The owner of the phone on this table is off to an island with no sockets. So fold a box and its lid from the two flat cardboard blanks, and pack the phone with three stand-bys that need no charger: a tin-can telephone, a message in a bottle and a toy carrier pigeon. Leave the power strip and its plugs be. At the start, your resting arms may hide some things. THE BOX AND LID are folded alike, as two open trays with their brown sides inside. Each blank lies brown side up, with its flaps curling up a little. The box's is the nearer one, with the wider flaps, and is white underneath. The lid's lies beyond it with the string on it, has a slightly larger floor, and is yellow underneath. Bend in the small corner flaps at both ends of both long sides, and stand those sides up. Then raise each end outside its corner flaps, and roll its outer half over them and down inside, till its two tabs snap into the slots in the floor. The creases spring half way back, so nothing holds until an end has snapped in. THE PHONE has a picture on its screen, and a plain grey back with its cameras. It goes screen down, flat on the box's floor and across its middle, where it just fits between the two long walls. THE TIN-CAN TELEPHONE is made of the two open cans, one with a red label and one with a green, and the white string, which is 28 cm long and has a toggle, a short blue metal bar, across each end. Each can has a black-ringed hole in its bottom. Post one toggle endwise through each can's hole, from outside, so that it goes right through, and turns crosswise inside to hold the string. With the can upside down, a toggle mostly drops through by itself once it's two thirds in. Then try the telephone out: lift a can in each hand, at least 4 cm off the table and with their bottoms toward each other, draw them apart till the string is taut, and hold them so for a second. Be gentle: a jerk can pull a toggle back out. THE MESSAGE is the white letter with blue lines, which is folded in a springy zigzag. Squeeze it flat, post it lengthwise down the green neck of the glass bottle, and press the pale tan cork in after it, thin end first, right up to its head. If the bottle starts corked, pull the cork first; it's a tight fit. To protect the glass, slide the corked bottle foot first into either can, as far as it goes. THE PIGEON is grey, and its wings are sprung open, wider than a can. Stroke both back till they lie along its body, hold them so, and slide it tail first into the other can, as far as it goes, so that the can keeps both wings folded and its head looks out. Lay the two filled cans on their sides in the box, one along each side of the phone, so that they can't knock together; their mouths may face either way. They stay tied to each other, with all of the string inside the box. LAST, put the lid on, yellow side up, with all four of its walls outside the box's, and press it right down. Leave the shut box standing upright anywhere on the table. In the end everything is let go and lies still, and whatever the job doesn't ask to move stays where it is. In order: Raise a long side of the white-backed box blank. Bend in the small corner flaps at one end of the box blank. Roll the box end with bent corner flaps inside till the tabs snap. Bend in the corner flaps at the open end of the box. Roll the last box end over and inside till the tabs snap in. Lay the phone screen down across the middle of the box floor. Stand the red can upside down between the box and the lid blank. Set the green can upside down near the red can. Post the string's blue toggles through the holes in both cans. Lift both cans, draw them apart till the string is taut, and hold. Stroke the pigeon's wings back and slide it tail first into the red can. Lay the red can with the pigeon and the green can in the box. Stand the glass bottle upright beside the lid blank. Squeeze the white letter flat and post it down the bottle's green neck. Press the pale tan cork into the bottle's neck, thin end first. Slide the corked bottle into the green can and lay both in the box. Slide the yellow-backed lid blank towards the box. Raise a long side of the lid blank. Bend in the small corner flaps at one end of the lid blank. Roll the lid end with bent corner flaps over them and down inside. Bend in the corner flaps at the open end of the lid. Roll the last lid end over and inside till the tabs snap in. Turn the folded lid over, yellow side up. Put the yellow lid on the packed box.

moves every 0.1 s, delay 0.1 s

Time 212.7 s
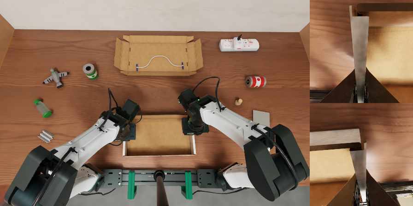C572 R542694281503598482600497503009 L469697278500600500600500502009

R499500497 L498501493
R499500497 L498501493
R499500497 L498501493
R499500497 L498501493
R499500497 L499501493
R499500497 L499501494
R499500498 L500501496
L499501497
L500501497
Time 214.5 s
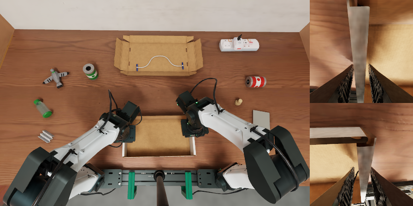C572 R542694279506598483600495508035 L468697277499600499600501502035

R498499502500504502500
R498499502500504502500
R498498502500504503500
R498498502500504503500
R497498503500504503500
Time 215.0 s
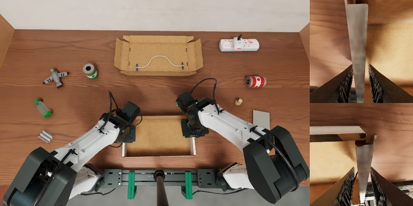C572 R542694279507598483599494509035 L468697277499600499600501502035

R497498504500505503500
R497498504500505503500
R497498504500505503500
R497498504500505503500
R497498504500505503500
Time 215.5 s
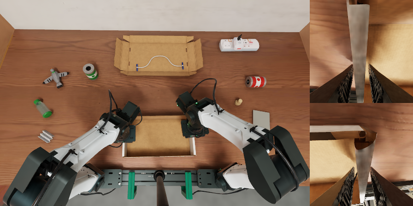C572 R542695279507598483599494508035 L468697277499600500600501503035

R497498503500504503500
R496498503500504503500
R497498503500503503500
R497498503500503503500
R497498503500503503500
R496498503500503503500
R496498503500503503500
R496498503501502502500
R497498503
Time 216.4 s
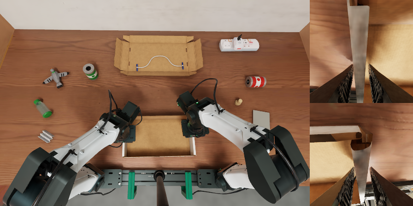C572 R542695279506598482600495507035 L469697277499600500600501503035

R497498503
R497498503
R497498503
R497498503
R497498503
R497498503
R497498502
R498473502 L500477501
R499450502500502501500 L499453501
R512444507505503505508 L498440515504500498500
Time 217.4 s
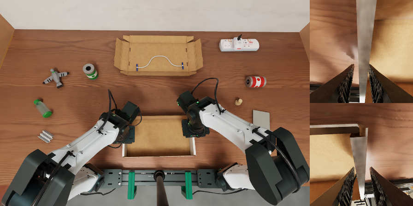C572 R543688278507598480600494506035 L467691274497600496600504503035

R525453511509504508508 L496440527507500497500
R538476505507503507516 L488457532507501499513
R540492503507500507513 L483471535506503500513
R541504498505498506506 L479480535506504502506
R530508494502496505500 L482488526503504503500
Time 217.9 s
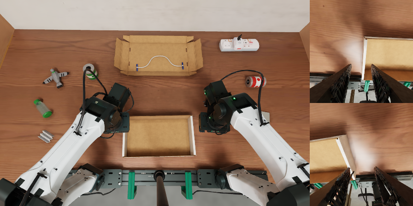C572 R557676282495600495600504492055 L464671286502600506600498507047

R529507495503495504512 L481492526502505504510
R532508496504495504512 L479492529503504504510
R539508496506496504506 L476490535504504503505
R528507495504495503500 L480493528503504503500
R527507495505494502513 L479497528503504504510
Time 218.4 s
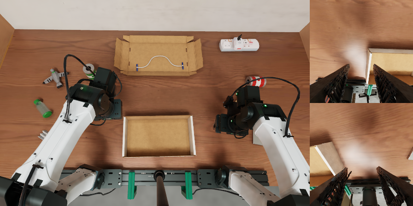C572 R572677283491600504599509488066 L457666297501599511600498506057

R530508496506495502513 L478500532503504504510
R537508496507496501506 L475500539505503504505
R526508495505494502500 L479501532504503503500
R525508496506494500511 L479502530503504503510
R528509497507495500511 L477503534504504503510
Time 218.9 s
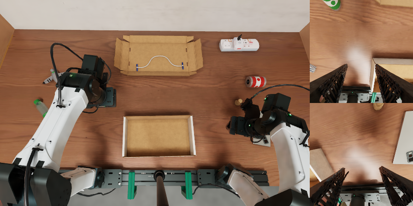C572 R587678283492598516599510486084 L450665309500599517600499505071

R534509496507497499505 L475503540505503503505
R524509496505495500500 L480504530503503502500
R523510496504495499505 L481504530503503502509
R527511497504496498505 L479504534504503502509
R533512497505498497500 L476504540505503502505
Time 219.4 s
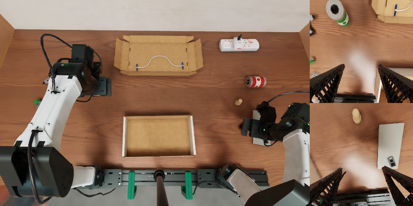C572 R603678284500596528599505484094 L443664322499597525600500505084

R523512497503497498500 L481505530503503502500
R523511498503497497500 L481506530503503501505
R527511499504497496500 L480506534503503501505
R533513498504499495500 L476507540504503501500
R522512497502498497500 L481508530503503501500
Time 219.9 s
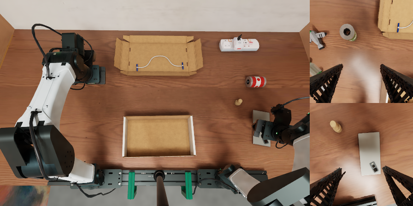C572 R619680284511593536598496480094 L435664335497595531600502504088

R510519498501497500500 L481509530503503500500
R505526499501497501500 L480509534504503500500
R502534498500497502500 L476511541505502500500
R496530495498498504500 L482512528503502500500
R492520495498497504500 L484517525502503500500
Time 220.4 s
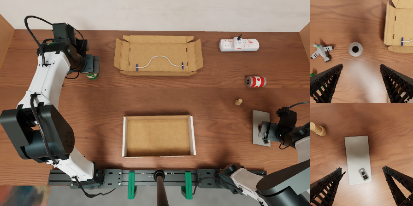C572 R625686284516591539598492479094 L427666348497593537600502504088

R492512497499498504500 L485519525502503500500
R493510497499498503500 L484522526503502501500
R493510497499498504500 L486522519
R492510497499498504500 L491522511
R492510497499498504500 L493521508
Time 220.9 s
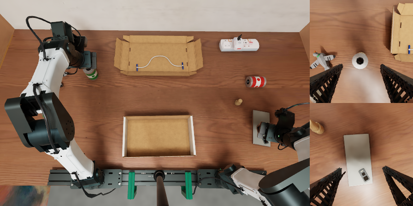C572 R625687284515591539598492480094 L423671355497591541600502503088

R492510498499498503500 L495521505
R492510497498498503500 L495524501
R492510497498498504500 L496527498497502499500
R492510497498498504500 L496531496496502499500
R493510497498498503500 L496533494495501499500
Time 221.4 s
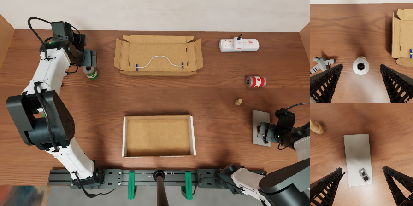C572 R625687284516591539598492480094 L423671358496589545600503503088

R492510497498498504500 L496533494494501499500
R492510497498498504500 L497529493494501499500
R492510497498498503500 L497526494495501499500
R492510497498498504500 L497523494495501499500
R492510497498498504500 L496522494496501499500
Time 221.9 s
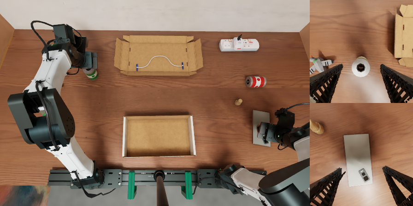C572 R625687284515591539598492480094 L423674358497590544600502503088

R492510497498498504500 L496522494495501499500
R493510497498498504500 L496523494495501500500
R492510497498498504500 L497522494495501500500
R493508498499498503500 L497522494495501500500
R493507498499498503500 L497522494495501500500
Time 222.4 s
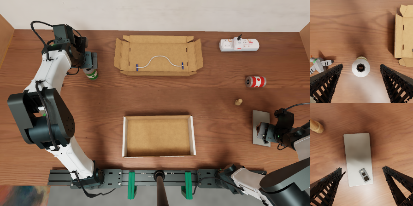C572 R625688284515591538598493480094 L423674358497590544600502503088

R493507498499498503500 L497522494495501500500
R493507498499498503500 L497522494495501500500
R493507498499498503500 L497519495496501500500
R493507498499498503500 L497512497
R494506498 L497504499
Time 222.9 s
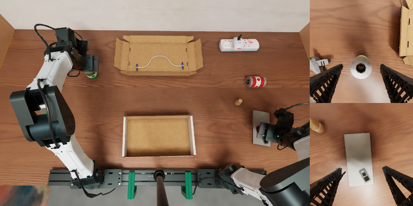C572 R625688284514591538598493481094 L423679357497591540600502502088

R496504498
R498502499
R499502499
R499502499
R499502499
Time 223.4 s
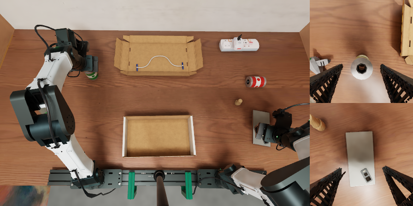C572 R624689284512592538598495482094 L422680356497591540600502501088

R499501499
R499501499
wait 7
R500504499
R500507498499500501500
R500509498
R502508500499499501500
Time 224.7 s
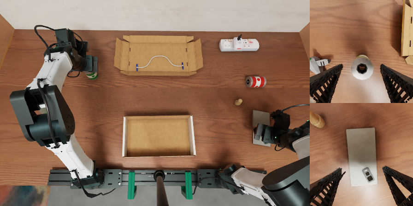C572 R622692283509593536598497482094 L422680356497591540600502501088

R503508500
R504508501499499500500
R505507502500500500500
R504508502
R504504502
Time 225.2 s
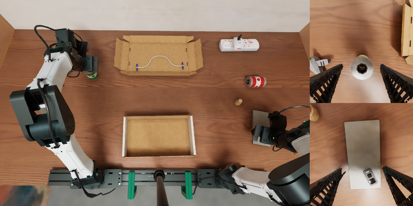C572 R622696282507594534598500482094 L422680356497591540600502501088

R503504502500500500500
R503505502
R504504503
R505503503500500499500
R505505503
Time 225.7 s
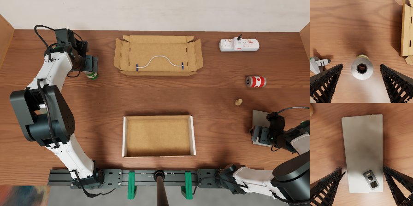C572 R622698282505594533598501482094 L422680356497591540600502501088

R505504503
R504502503
R504502502
R504502502
R503502502
R503502502
R503502501
R503502502
R503502502
R503502502500500500471
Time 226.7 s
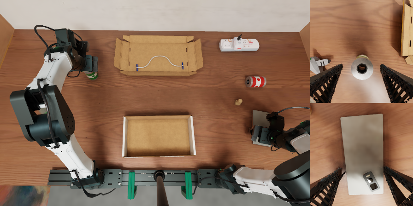C572 R622699282505594534598501482094 L422680356497591540600502501088

R503502502499500500471
R504502501499500499486
R504502501499500499488
R504502501499500499488
R504502501499500499488
R504502501
R504502501
R504502501
R504502501
R504502501
R504502501
R503502501
R504502501
R502479503
R501456505
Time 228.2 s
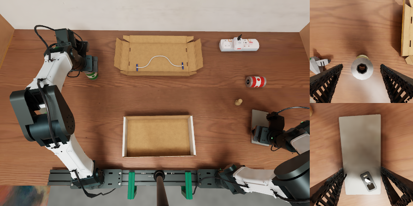C572 R621698282503594534598503483078 L422680356497591540600502501088

R493440508500499497490
R492430517503498492490
R486440521504498490490
R480456519503499491490
R475469514502501493490
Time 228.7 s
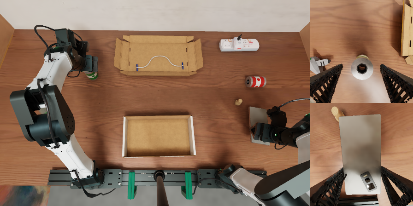C572 R611682282498596529599506487078 L422680356497591540600502501088

R485477510501502494490
R482479508501503495490
R476481506500503496490
R468478507500502495490
R479482506501503495490
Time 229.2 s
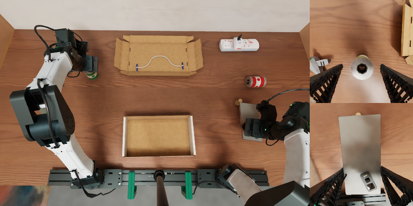C572 R596675285498596527600504492078 L422680356497591540600502501088

R479484505501504496490
R475484504500504496490
R467481505501502496490
R480483506502504496490
R481482506503505496490
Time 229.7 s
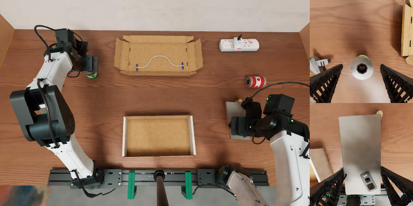C572 R584673285497597522600504495078 L422680356497591540600502501088

R475481506503505496490
R467478508504503496490
R480478510506505496490
R480478510506506496490
R475478509506506496490
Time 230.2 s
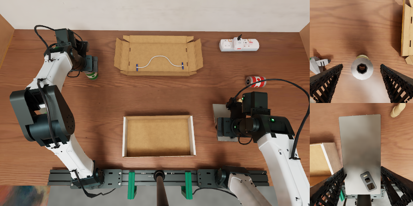C572 R570671282497599516600503497078 L422680356497591540600502501088

R466477508506504496490
R478479510508506497490
R478481510508507497490
R473483507507506497490
R464482505506505498490
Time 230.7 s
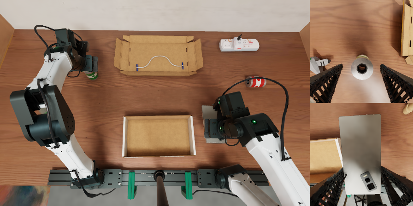C572 R556670280498599514600501501078 L422680356497591540600502501088

R475483508507506499490
R474484508507507499490
R469484507507506499490
R461484505507504500490
R472484507507506500490
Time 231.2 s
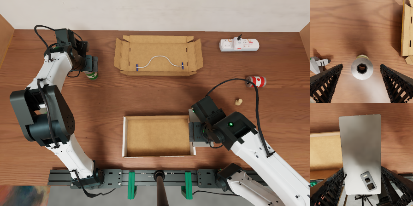C572 R542669276500599511600500503078 L422680356497591540600502501088

R471484507507506500490
R466484506507505500490
R458485504507503501490
R469485507508504502490
R468485506508504502490
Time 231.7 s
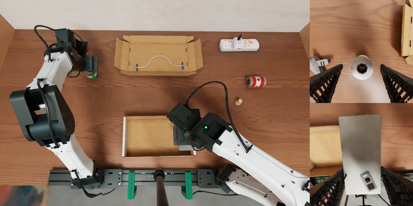C572 R530669273501600508600498503078 L422680356497591540600502501088

R462485506508504502490
R456485504507503502490
R466486506507503502490
R470486506507503503490
R472485507507503503490
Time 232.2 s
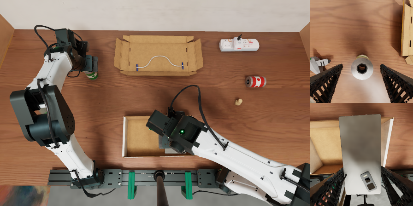C572 R519669271502600508600498503078 L422680356497591540600502501089

R472486506507502503490
R474486507507502503490
R478486506507502503490
R480486507507501503490
R482486507507501503490
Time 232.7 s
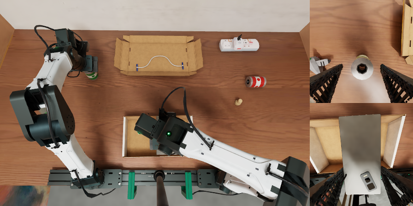C572 R511669270502600508600498503078 L422680356497591540600502501089

R483486507506501503490
R483486507506501503490
R482487507506501503490
R484487507506501504490
R487487507506501503490
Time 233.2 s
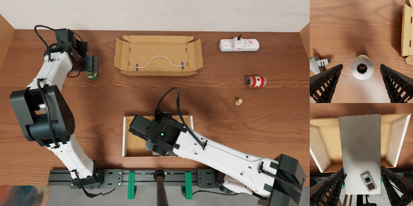C572 R508669269502600508600497503078 L422680356497591540600502501089

R489487507507501504490
R489487507507500504490
R490487507506500503490
R492487507506501503490
R491487508506501504490
R490487508507500504490
R491487508506500503490
R491487508506500503490
R491487508506500503490
R490487508507500504490
R490487508507500504490
R491487508506500503490
R492487508506500503490
R491487508506500503490
R490487508507500504490
R490487508507501504490
R491487508506500503490
R492487508506500503490
R491487508506500503490
R490487508507500504490
R490487508507500504490
R491487508506500503490
R492487508506500503490
R491487508506500503490
R491499507501501503490
R491509506496501503490
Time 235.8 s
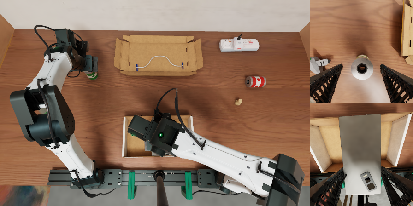C572 R508669269503600507600497503078 L422680356497591540600502501089

R493516504493500503490
R494514504494500503490
R496512502497499502490
R495510503
R496510504
